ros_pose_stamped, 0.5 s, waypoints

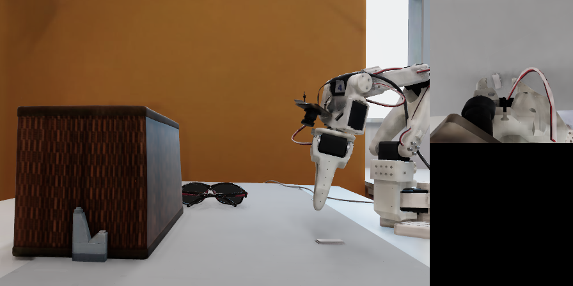R 140 88 48, 21 11 -97, -11 -98 -14, 37. Camera 233 565 112, 9 -100 1, -100 -8 2
pose: {position: {x: 0.1404, y: 0.0877, z: 0.0483}, orientation: {x: -0.991, y: 0.063, z: -0.101, w: 0.064}}
gripper: {position: 0.0372}

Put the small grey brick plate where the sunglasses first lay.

pose: {position: {x: 0.1295, y: 0.1014, z: 0.0330}, orientation: {x: -0.994, y: -0.072, z: -0.075, w: 0.045}}
gripper: {position: 0.0371}
